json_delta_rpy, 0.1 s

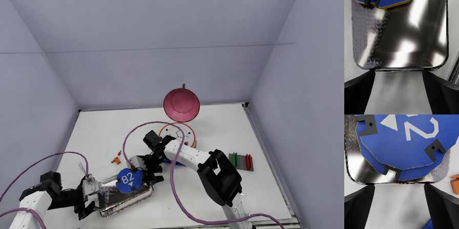R 268 65 72, -29 61 -74, 91 41 -3, 80. L 175 284 82, 29 -66 -70, -92 -39 -2, 80. Camera -46 -53 878, 65 -1 -76, -4 -100 -2

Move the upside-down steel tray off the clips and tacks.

{"right": {"position": {"x": -6.9, "y": -9.6, "z": 2.7}, "rotation": {"roll": -0.4, "pitch": 0.0, "yaw": -1.5}}, "left": {"position": {"x": -2.6, "y": -10.6, "z": 2.2}, "rotation": {"roll": -0.1, "pitch": -0.5, "yaw": -2.0}}}
